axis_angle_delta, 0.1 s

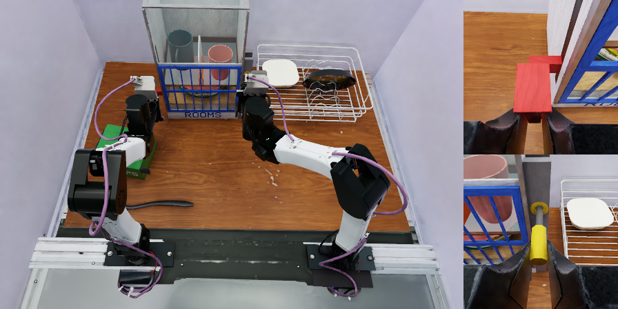R 453 -7 237, 100 4 0, 4 -100 0, 16. L 471 303 126, 97 2 -26, 2 -100 0, 12. Camera -168 68 934, 49 -3 -87, 1 -100 5

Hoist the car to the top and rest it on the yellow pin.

right position: 0.0 0.0 0.0; rotation: -0.58 0.60 0.55 0.1; gripper: 0.0
left position: 0.4 0.2 6.3; rotation: 0.00 -1.00 0.10 4.1; gripper: 0.0
